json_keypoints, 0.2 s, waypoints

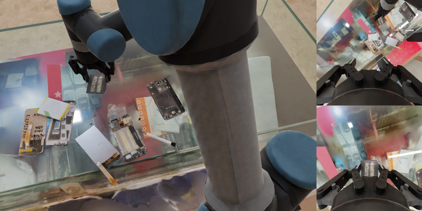R 454 65 16, 0 0 -100, -26 -96 0, 57. L 329 299 309, -1 1 -100, -67 -74 0, 85. Camera -125 1 701, 53 -13 -84, -24 -97 0
{"right": {"points": [453.9, 65.0, 135.8, 464.4, 102.0, 15.8, 444.1, 27.9, 15.8]}, "left": {"points": [330.0, 298.8, 428.9, 293.6, 260.5, 309.1, 363.8, 338.5, 308.7]}}

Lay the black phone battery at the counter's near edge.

{"right": {"points": [455.2, 65.6, 145.6, 461.9, 96.6, 25.1, 444.2, 32.1, 26.1]}, "left": {"points": [330.0, 298.8, 428.8, 293.6, 260.5, 309.0, 363.7, 338.5, 308.6]}}
